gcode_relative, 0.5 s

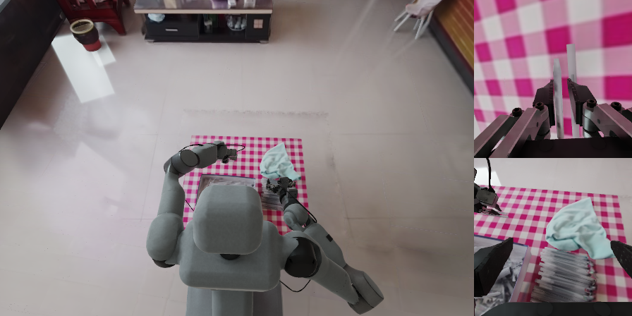R 420 -205 270, 80 13 -58, 15 -99 -2, 100. L 671 81 15, 36 -8 -93, -93 7 -36, 15. Camera -134 -32 1446, 49 3 -87, 5 -100 -1

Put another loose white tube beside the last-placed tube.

T2 G91 G1 X-39.1 Y17.4 Z52.7 A0.5 B6.1 C4.9 S19.4
